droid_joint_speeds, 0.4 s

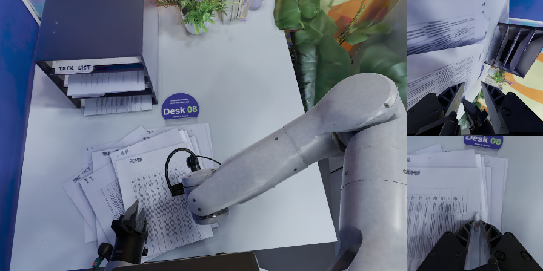R joints -11 -67 -35 -121 133 -16 -67, 269 -10 52, 34 6 -94, 18 -98 0, 8. L joints 156 -56 -71 -129 -121 -21 -15, 202 134 95, 87 -18 -46, 49 24 83, 33. Camera 95 -14 853, 35 -4 -93, -10 -99 0

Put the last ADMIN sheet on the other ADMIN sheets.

[0.00, 0.00, 0.00, 0.00, 0.00, 0.00, 0.00, 1.00, 0.22, -0.15, 0.16, 0.17, 0.11, 0.16, -0.42, 0.59]
